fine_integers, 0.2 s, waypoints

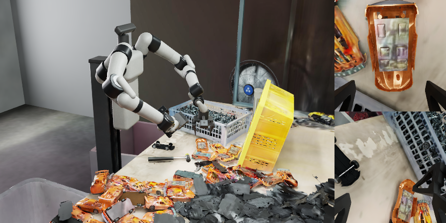R 291 -50 162, -16 85 -51, 63 48 60, 86. L 403 81 85, 0 0 -100, -96 -29 0, 75. Camera 806 -1664 864, -31 89 -34, 94 33 0
29086,-4952,16235,-7118,-22797,-12010,8570,40272,8135,8535,25207,-18717,1,7476

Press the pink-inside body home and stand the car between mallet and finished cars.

32455,-5681,18640,-8209,-19547,-14171,8604,40207,7915,8320,25416,-18511,-24,7620
